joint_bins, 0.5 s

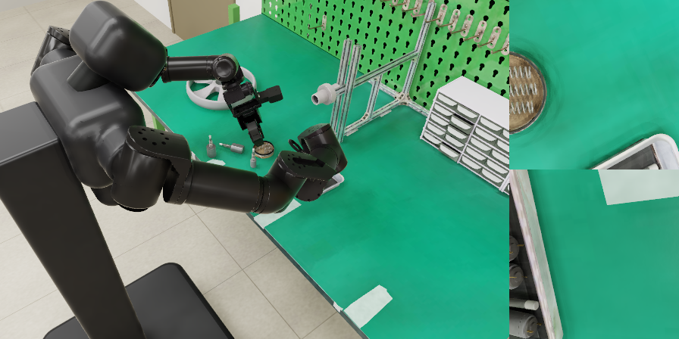R joints -63 -23 81 -50 57 -41 27, 576 -93 40, 29 33 -90, 6 93 36, 28. L joints -52 26 -56 -73 80 68 30, 540 130 52, 34 -15 -93, -41 -91 0, 19. Camera -158 -785 1059, 42 57 -71, 81 -59 0

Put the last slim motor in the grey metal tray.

151 101 100 73 68 156 183 77 137 168 137 67 123 118 90 44
